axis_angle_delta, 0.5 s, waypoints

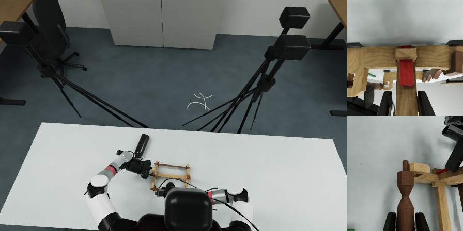R 250 92 74, 27 70 -67, 94 -4 34, 24. L 361 177 87, -2 -58 -82, 100 -4 0, 28. Camera 72 29 1395, 50 2 -87, 7 -100 1

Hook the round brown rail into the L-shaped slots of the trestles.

right position: 1.2 -0.1 0.0; rotation: -0.40 -0.89 -0.21 0.5; gripper: 0.0
left position: 0.0 -0.1 0.0; rotation: -0.36 0.28 -0.89 0.2; gripper: 0.0
